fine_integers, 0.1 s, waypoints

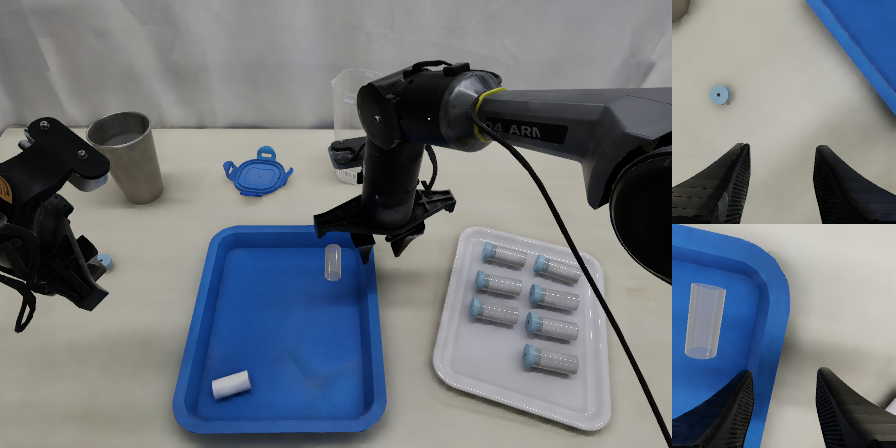R 393 -71 64, 8 1 -100, 24 -97 1, 35. L 299 240 152, 40 0 -92, -58 -78 -25, 36. Camera 19 -16 506, 68 0 -73, 1 -100 1
39291,-7059,6359,-31154,-3849,-1230,3501,29941,24038,15233,-27834,9860,-5829,3645

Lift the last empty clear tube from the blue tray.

39778,-3981,6453,-31307,-1597,-1709,3558,29991,23973,15168,-27761,9923,-5938,3620
